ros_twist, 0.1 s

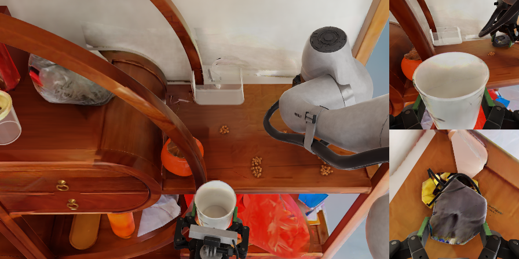R 694 -325 19, 26 -19 -95, -79 -61 -9, 73. L 374 -45 85, 97 -14 -19, -14 -99 -1, 75. Camera 8 -1 857, 60 0 -80, 0 -100 0

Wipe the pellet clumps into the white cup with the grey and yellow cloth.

right_twist: {linear: {x: 0.006, y: 0.005, z: -0.004}, angular: {x: -0.27, y: 0.34, z: -0.01}}
right_gripper: {position: 0.046}
left_twist: {linear: {x: 0.009, y: -0.172, z: -0.181}, angular: {x: -0.02, y: 0.01, z: -0.32}}
left_gripper: {position: 0.050}
